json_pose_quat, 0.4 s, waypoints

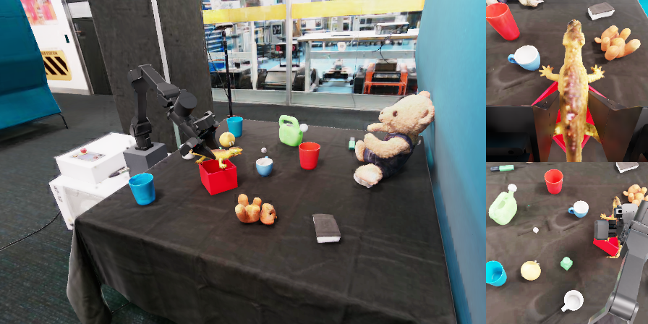R 515 -177 125, 68 6 -73, 4 -100 -4, 30. Camera 1005 -913 536, -42 79 -46, 90 44 -7
{"arm": {"position": [0.515, -0.177, 0.125], "rotation": [0.027, -0.929, -0.011, -0.369], "gripper": 0.030}}

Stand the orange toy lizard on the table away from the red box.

{"arm": {"position": [0.515, -0.177, 0.143], "rotation": [0.025, -0.927, -0.007, -0.375], "gripper": 0.000}}
